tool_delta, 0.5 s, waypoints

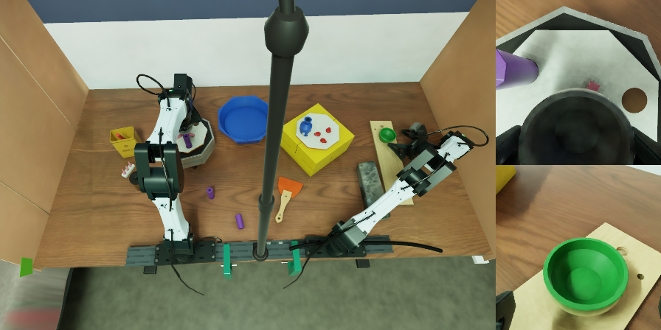R 595 937 617, -61 43 67, 74 1 67, 91. L -240 832 611, -21 93 30, 83 0 56, 66. Camera 992, 0 88 47, 100 0 0

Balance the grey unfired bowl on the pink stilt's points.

R500500500500500500501 L497499505500500500498
